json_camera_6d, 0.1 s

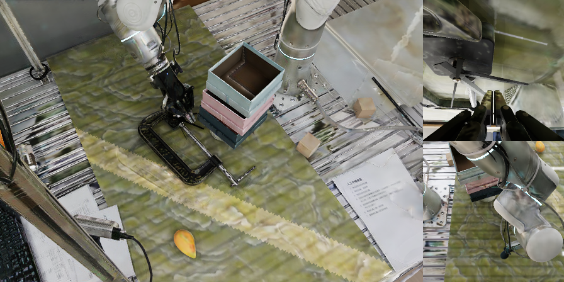R -65 -69 1157, 48 77 42, 69 -63 37, 0. Camera 1007, 1 -50 -87
{"arm": {"position": [-0.065, -0.069, 1.157], "rotation": [-0.548, -0.113, 0.829, 0.686, -0.628, 0.368], "gripper": 0.000}}

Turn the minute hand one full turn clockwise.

{"arm": {"position": [-0.071, -0.058, 1.149], "rotation": [-0.550, -0.110, 0.828, 0.683, -0.629, 0.371], "gripper": 0.000}}
